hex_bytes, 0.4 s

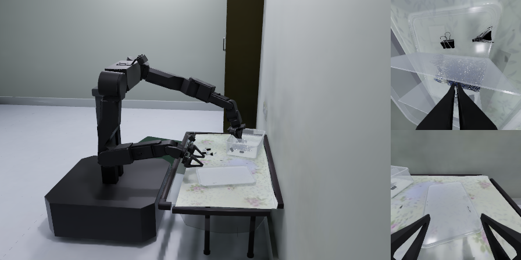R 31 723 1545, 92 37 -10, -10 -1 -99, 99. L 272 778 1945, 28 95 -10, -90 30 33, 6. Camera 828, 0 34 94, 100 0 0

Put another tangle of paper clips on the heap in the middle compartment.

8008008008008008000227E37FF7EE8178077FDCB0
